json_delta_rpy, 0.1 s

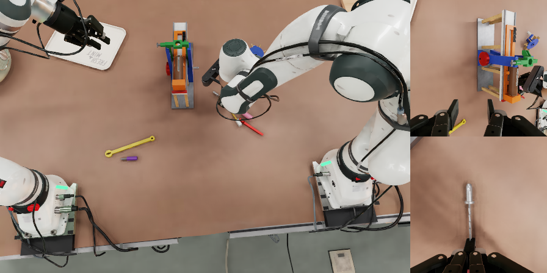R 299 -160 13, -2 -2 -100, 72 -69 0, 3. L 419 257 286, -5 -57 -82, -6 -82 57, 44. Camera -210 -24 1088, 33 -2 -94, -9 -100 -1

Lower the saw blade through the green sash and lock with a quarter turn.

{"right": {"position": {"x": -1.1, "y": -1.1, "z": 1.0}, "grip": 0.00}}
